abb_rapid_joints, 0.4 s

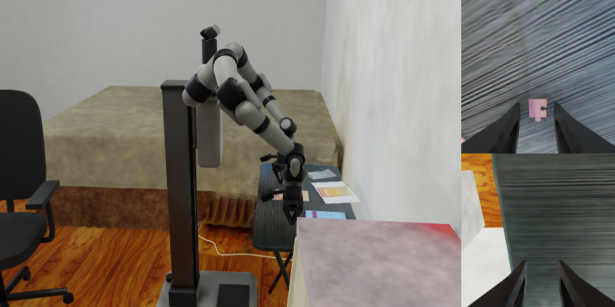R joints -48 72 -76 -91 -81 -44 -17, 345 -366 81, 1 0 -100, 5 100 0, 28. L joints -37 45 -73 -98 -96 -52 -34, 341 143 12, 0 0 -100, 50 87 0, 31. Torso joints 677. Base. Camera 208 -1732 822, -5 94 -34, 100 6 0
T_ROB_R: MoveAbsJ [-47.8,71.6,-75.6,-91.3,-81.2,-43.7,-16.8], vmax, fine, tool0;
T_ROB_R: g_MoveTo 27.8;
T_ROB_L: MoveAbsJ [-37.5,45.2,-73.4,-98.1,-95.9,-52.3,-33.7], vmax, fine, tool0;
T_ROB_L: g_MoveTo 30.6;
Set_torso [676.8];
Set_base [0.0,0.0,0.0];

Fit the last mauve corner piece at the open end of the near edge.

T_ROB_R: g_MoveTo 27.1;
T_ROB_L: MoveAbsJ [-37.3,44.8,-73.2,-97.6,-96.9,-52.6,-32.9], vmax, fine, tool0;
T_ROB_L: g_MoveTo 25.0;
